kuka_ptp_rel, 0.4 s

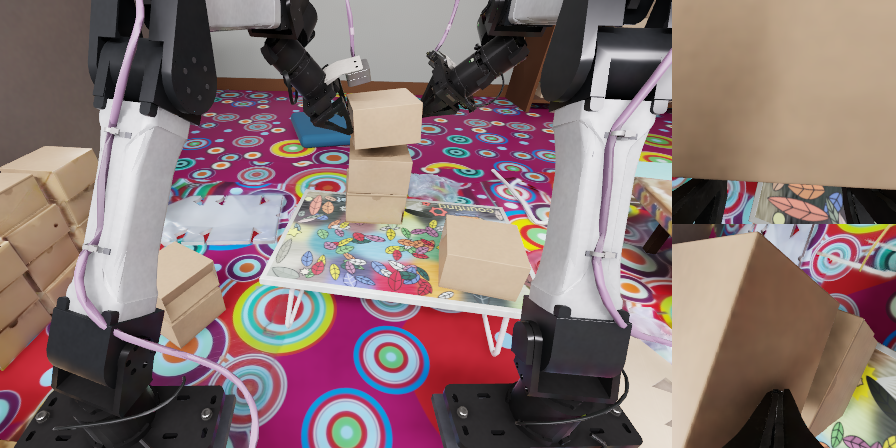R joints -6 117 114 -63 -42 -12, 478 -170 431, 36 63 -69, 36 -77 -52, 0. L joints -19 125 123 -58 32 63, 471 -24 417, 23 -64 -73, -97 -7 -24, 58. Camera -183 11 623, 82 -3 -57, -2 -100 2

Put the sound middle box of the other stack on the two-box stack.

R: PTP_REL {A1 0.05, A2 -0.30, A3 -6.06, A4 5.05, A5 0.21, A6 0.07}
L: PTP_REL {A1 0.48, A2 -0.64, A3 -5.95, A4 4.47, A5 -0.36, A6 0.20}
L: GRIP(59.1)
